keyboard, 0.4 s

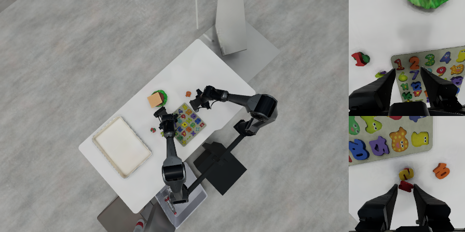R 181 902 206, 0 100 0, -50 0 87, 35. L -36 901 64, -1 100 0, 78 1 62, 59. Camera 943, 0 99 12, 100 0 0

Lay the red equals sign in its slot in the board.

R> d5 s42 e13 x4 L> a26 r3 s49 k1 q5
